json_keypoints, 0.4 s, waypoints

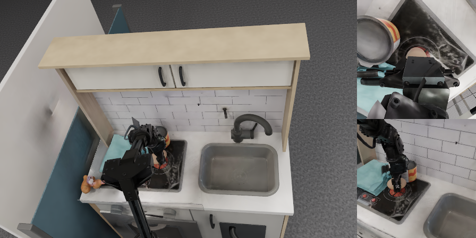R 326 68 99, 3 -1 -100, -75 -66 -1, 30. Camera -189 -227 984, 59 22 -78, 13 -98 -17
{"arm": {"points": [323.0, 69.1, 218.9, 345.0, 84.6, 99.3, 307.0, 51.5, 98.6]}}

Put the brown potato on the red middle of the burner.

{"arm": {"points": [321.9, 68.5, 205.6, 336.5, 78.8, 85.9, 311.7, 57.5, 85.5]}}
